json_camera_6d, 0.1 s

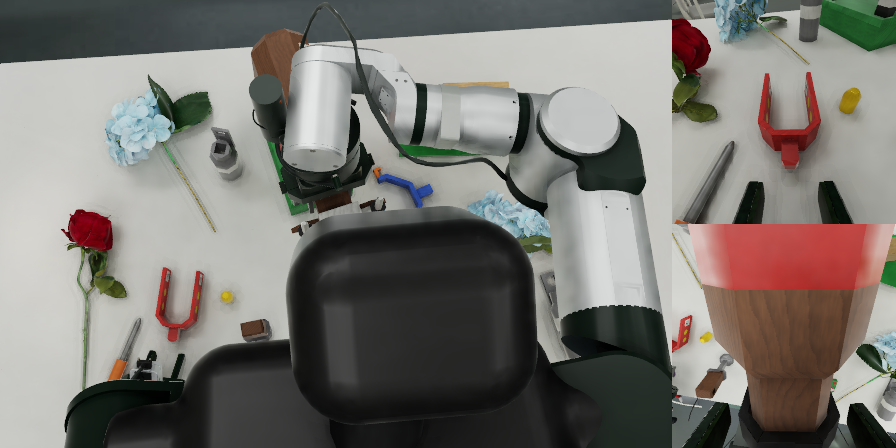R -10 -51 944, 3 30 95, 95 -31 7, 84. L -282 230 1127, 9 -73 68, 99 10 -2, 36. Camera 1192, 0 -22 -98
{"right": {"position": [-0.010, -0.051, 0.944], "rotation": [-0.315, -0.903, 0.291, 0.949, -0.309, 0.066], "gripper": 0.084}, "left": {"position": [-0.282, 0.230, 1.127], "rotation": [0.052, -0.678, -0.733, 0.995, 0.101, -0.024], "gripper": 0.036}}

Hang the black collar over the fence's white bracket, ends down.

{"right": {"position": [-0.010, -0.049, 0.948], "rotation": [-0.316, -0.902, 0.294, 0.948, -0.310, 0.068], "gripper": 0.084}, "left": {"position": [-0.282, 0.230, 1.127], "rotation": [0.052, -0.678, -0.733, 0.995, 0.101, -0.023], "gripper": 0.037}}
